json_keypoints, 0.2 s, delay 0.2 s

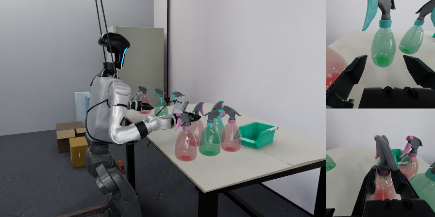R 312 -229 136, 99 13 -3, 13 -99 -3, 29. L 319 301 74, 98 -18 -13, -18 -98 3, 81. Camera -276 -1116 409, 42 88 -22, 90 -43 0
{"right": {"points": [192.9, -244.6, 139.2, 308.8, -204.8, 136.6, 315.1, -253.7, 135.4]}, "left": {"points": [201.8, 322.0, 90.1, 310.0, 250.9, 76.1, 327.7, 350.1, 72.8]}}

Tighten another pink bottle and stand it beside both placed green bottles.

{"right": {"points": [191.7, -245.4, 137.4, 309.4, -220.6, 133.3, 311.9, -240.4, 132.9]}, "left": {"points": [201.1, 324.8, 93.3, 309.6, 253.9, 79.5, 327.1, 354.1, 77.3]}}
